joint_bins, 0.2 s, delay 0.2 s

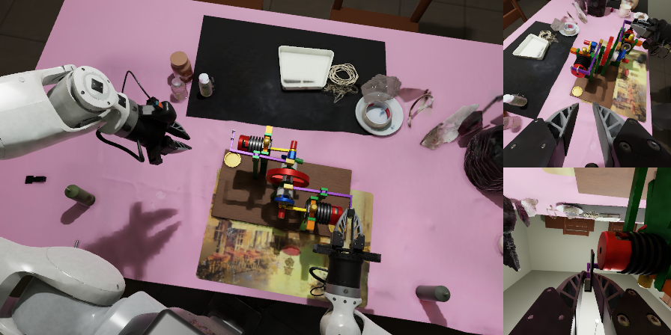R joints -22 -30 -41 -119 -148 38 66, 399 -117 189, 92 37 7, -37 93 -7, 11. L joints -100 -39 121 -123 -85 13 -35, 331 284 250, 32 -46 -83, -76 -64 6, 22. Camera 152 -5 960, 28 17 -95, 53 -85 0

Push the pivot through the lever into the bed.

128 128 128 128 128 128 128 0 158 126 141 126 107 106 135 67
